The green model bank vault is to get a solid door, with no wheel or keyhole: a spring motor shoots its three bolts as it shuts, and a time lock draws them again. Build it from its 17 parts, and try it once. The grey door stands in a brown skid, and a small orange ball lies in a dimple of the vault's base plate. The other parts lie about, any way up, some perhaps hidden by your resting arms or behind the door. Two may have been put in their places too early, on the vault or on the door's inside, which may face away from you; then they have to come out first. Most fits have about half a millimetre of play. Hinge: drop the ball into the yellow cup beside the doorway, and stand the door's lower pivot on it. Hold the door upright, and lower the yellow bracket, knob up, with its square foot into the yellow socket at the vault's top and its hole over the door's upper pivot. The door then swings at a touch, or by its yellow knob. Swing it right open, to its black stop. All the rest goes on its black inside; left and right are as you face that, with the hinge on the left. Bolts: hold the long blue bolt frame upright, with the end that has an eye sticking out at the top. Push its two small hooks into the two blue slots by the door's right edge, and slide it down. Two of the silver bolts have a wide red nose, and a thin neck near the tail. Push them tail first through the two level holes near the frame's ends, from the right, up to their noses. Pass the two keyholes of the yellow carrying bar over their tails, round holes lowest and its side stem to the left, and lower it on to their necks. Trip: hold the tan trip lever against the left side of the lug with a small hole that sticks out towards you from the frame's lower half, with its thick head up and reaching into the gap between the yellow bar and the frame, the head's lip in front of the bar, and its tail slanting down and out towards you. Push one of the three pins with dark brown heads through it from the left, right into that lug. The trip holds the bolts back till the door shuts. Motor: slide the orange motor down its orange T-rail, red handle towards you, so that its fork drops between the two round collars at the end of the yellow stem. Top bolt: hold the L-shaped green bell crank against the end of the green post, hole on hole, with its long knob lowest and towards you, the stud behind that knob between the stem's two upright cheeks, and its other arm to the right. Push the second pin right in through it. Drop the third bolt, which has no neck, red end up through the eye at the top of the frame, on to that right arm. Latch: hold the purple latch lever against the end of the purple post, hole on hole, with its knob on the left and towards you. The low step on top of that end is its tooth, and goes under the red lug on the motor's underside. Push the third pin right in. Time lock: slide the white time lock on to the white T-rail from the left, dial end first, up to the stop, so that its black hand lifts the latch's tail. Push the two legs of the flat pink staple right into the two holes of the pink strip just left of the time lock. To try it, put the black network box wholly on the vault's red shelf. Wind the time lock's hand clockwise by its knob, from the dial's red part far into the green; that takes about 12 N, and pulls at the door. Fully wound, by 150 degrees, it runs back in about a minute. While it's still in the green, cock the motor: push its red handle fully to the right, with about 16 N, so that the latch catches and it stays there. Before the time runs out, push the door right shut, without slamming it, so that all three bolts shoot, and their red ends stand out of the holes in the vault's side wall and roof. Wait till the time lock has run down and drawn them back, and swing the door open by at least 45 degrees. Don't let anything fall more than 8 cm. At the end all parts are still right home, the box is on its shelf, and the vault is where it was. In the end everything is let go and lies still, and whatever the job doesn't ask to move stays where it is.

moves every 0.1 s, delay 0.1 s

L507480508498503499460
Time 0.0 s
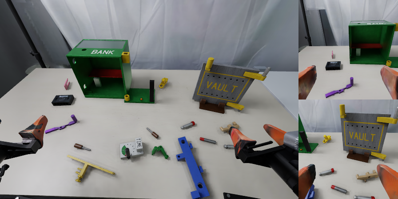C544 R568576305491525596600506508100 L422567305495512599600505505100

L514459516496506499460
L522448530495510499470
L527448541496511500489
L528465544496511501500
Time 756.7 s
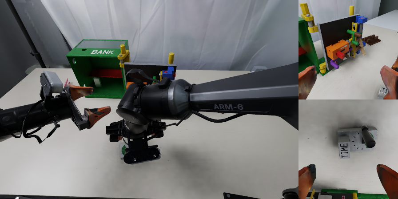C544 R491600313492596528401496486099 L464572328573527563565502424099

R505507492499497495500
R505507492499497495500
R505507492499497495500
R505507492499498495500
R505507492499498495500
R505507492499498495500
R504507491499498495500
R504507492499498495500
R504506492499498495500
R505506492499498495500
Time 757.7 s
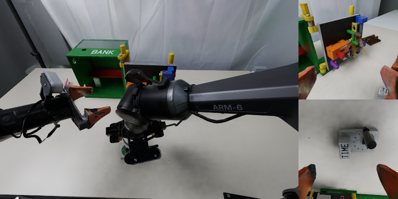C544 R491600313493596528401497485099 L464572328573527563565502424099

R505506491499498496500
R505507491499498496500
R504517496498498496460
R504525500498498496460
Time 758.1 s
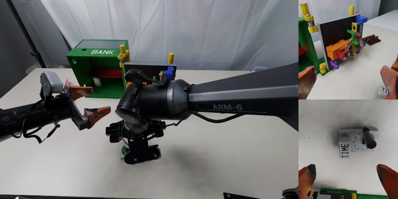C544 R491601313493596528401497485085 L464572328573527563565502424099

R505524499498498495460
R506525500498498496471
R506524499498498496484
R506524499499497496495
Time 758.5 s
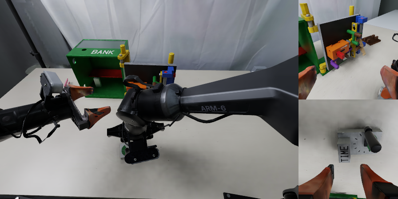C544 R490605315493596527401497485040 L464572328573527563565502424099

R506520497499498496500
R507518496499498496500
R507517496498498496500
R507517496498498495500
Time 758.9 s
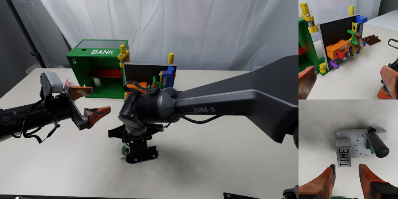C544 R490609316493596527401497484038 L464572328573527563565502424099

R507517496498498495500
R507517496498498496500
R505516496499498496500
R506514495499498496500
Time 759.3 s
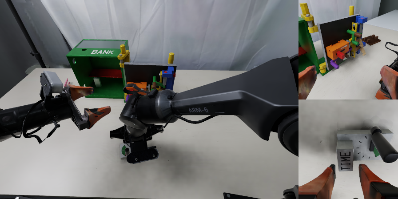C544 R490612317493596526401497484038 L464572328573527563565502424099

R507512494499498496500
R507510493499498496500
R507509493498498496500
R508509492498499496500
